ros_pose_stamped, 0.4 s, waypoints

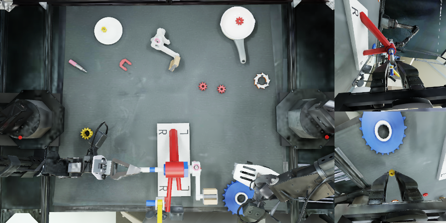R -164 -262 58, 0 0 -100, 31 95 0, 17. L -152 92 144, 1 -100 0, 27 1 96, 14. Camera -21 -3 832, 6 1 -100, 0 -100 -1
right_pose: {position: {x: -0.1635, y: -0.2616, z: 0.0584}, orientation: {x: 0.159, y: 0.987, z: 0.001, w: 0.001}}
right_gripper: {position: 0.0167}
left_pose: {position: {x: -0.1520, y: 0.0917, z: 0.1445}, orientation: {x: 0.698, y: 0.101, z: -0.091, w: 0.703}}
left_gripper: {position: 0.0141}

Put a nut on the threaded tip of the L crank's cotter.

right_pose: {position: {x: -0.1593, y: -0.2229, z: 0.0974}, orientation: {x: -0.031, y: 1.000, z: 0.002, w: 0.000}}
right_gripper: {position: 0.0000}
left_pose: {position: {x: -0.1522, y: 0.0916, z: 0.1445}, orientation: {x: 0.698, y: 0.101, z: -0.092, w: 0.703}}
left_gripper: {position: 0.0089}
